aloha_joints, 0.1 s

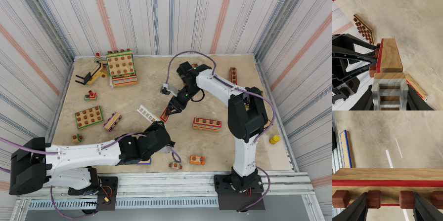R joints 29 116 93 -63 -42 -33, 297 -19 117, -28 62 -73, 80 -27 -53, 45. L joints -72 76 43 -12 -42 85, 215 24 145, 80 -27 -54, -28 63 -73, 31. Camera -113 -6 845, 49 0 -87, -2 -100 -1
[-1.249, 1.335, 0.748, -0.214, -0.729, 1.487, 0.34, 0.502, 2.023, 1.622, -1.108, -0.739, -0.579, 0.50]

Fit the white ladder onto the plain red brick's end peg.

[-1.236, 1.353, 0.741, -0.197, -0.728, 1.492, 0.00, 0.518, 2.015, 1.622, -1.153, -0.802, -0.580, 0.00]
